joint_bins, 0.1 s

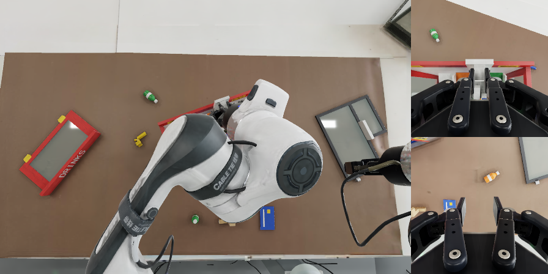R joints 29 -19 -20 -111 -7 93 8, 456 -361 340, -1 1 -100, 6 -100 -1, 40. L joints -60 27 17 -65 20 106 -67, 611 -42 320, 47 17 -87, 35 -94 1, 17. Camera 451 20 890, 14 -2 -99, 0 -100 2

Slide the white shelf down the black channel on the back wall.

128 128 128 128 128 128 128 115 128 128 128 127 128 129 128 0
